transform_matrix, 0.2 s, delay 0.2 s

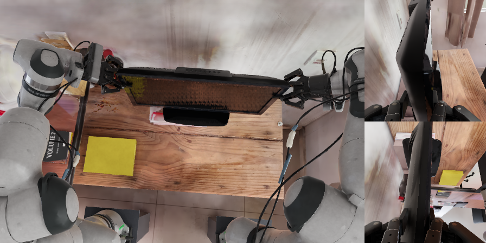R 519 -327 452, 2 82 -57, -100 -1 -6, 37. L 525 192 454, 3 -81 -58, -100 0 -6, 40. Camera 135 -24 1401, 26 2 -97, 7 -100 0
right matrix: 0.053 -0.998 0.023 0.519 -0.575 -0.011 0.818 -0.327 -0.817 -0.056 -0.574 0.452; gripper: 0.037
left matrix: -0.054 -0.998 0.034 0.525 -0.581 0.004 -0.814 0.192 0.812 -0.064 -0.580 0.454; gripper: 0.040

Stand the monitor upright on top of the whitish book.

right matrix: 0.045 -0.998 0.038 0.546 -0.574 0.005 0.819 -0.299 -0.817 -0.059 -0.573 0.453; gripper: 0.000
left matrix: -0.050 -0.999 0.022 0.549 -0.577 0.011 -0.817 0.219 0.815 -0.053 -0.576 0.452; gripper: 0.001
